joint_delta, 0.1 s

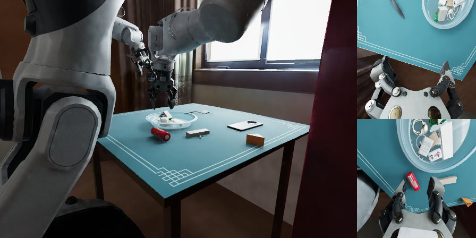R joints -37 -57 2 -115 -44 18 74, 240 -22 104, 8 20 -98, 91 -41 -1, 57. L joints 18 -16 -4 -92 35 -47 -26, 399 325 202, 15 -45 -88, -95 -32 0, 120. Camera -192 -656 259, 61 75 -25, 78 -63 0

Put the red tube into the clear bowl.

R511569472448495431480501 L500500500500500500500501
